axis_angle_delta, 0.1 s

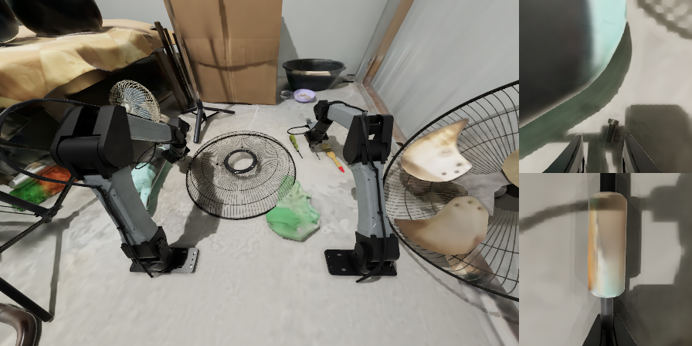R 550 -271 14, 24 5 -97, 21 -98 0, 5. L 432 429 35, 29 55 -78, 87 -49 -2, 25. Camera -69 -3 548, 62 2 -78, 1 -100 -1

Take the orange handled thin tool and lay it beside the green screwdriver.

right position: -0.1 0.0 0.0; rotation: 0.12 0.10 0.99 0.4; gripper: 1.8
left position: 0.5 0.0 -0.9; rotation: -0.68 0.05 -0.73 0.3; gripper: 2.6
